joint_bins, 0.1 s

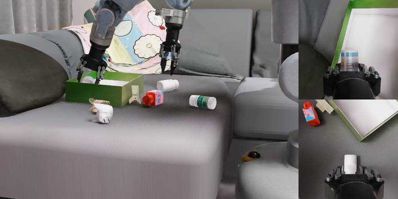R joints -116 -58 43 95 96 -21 -17, 482 -269 78, 10 14 -99, 81 -59 0, 51. L joints -34 -88 107 -49 -79 23 18, 715 -15 50, 41 -23 -88, -90 -26 -35, 52. Camera 105 1296 297, 27 -94 -20, -96 -28 0

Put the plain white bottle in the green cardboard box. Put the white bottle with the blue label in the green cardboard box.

127 130 127 129 127 130 129 171 128 128 127 128 129 128 128 26
